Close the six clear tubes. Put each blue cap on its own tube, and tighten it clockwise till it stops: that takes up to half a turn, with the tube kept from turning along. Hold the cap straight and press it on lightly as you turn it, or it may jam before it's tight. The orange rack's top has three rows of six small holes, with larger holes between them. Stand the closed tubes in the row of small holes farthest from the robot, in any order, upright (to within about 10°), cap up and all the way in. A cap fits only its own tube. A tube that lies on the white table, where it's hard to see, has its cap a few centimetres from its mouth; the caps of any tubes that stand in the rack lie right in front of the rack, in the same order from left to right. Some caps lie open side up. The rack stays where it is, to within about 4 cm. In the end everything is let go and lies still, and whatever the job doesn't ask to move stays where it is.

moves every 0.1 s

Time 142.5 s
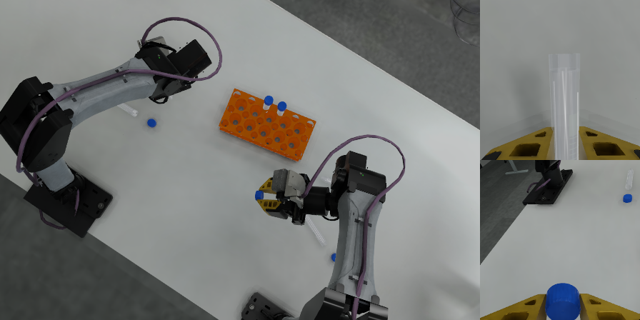C585 R513706249408540506517524596020 L454735320479594528593510536013

L501479508514528503490
L504478505514528503490
L508477503514528504490
L516476497514528503490
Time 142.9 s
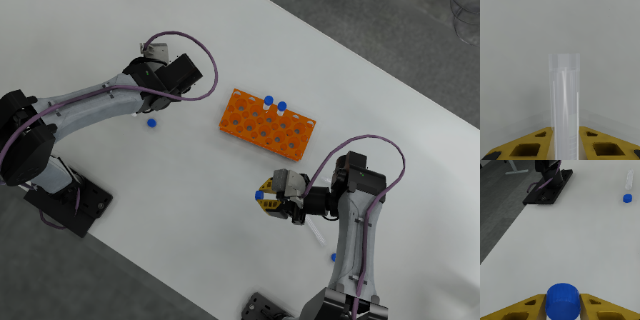C585 R513706249408540506517524596020 L450734318481589541598518507013

L522475493515527503490
L525475488515526503490
L525475486515525503490
L524475485515525502490
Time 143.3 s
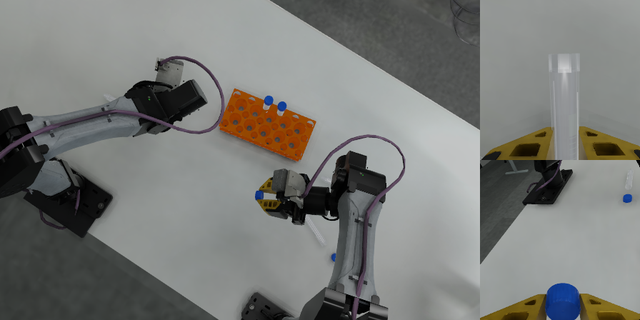C585 R513706249408540506517524596020 L455731311487584553595527481013

L522475484515524502490
L522474483515524501490
L522474482516523501490
L521474481516523501490
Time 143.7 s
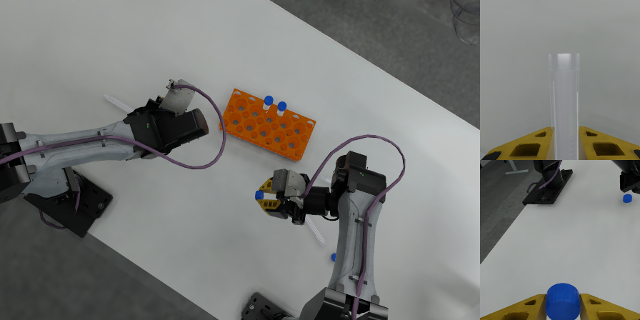C585 R513706249408540506517524596020 L458729305494578562586535463013

L519474480516523501490
L519473479516522500490
L519473478516522500490
L525472475516522500490
